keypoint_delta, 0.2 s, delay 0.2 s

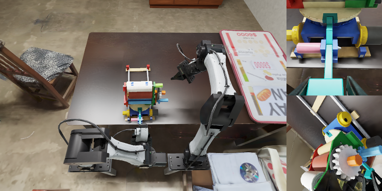R 163 607 467, -66 74 11, 53 57 -63, 0. L -1 769 244, -5 45 89, 100 0 5, 40. Camera 843, 1 86 51, 100 -2 0

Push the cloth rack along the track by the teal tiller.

R520559486463454488447442475 L500500500496500500505500500
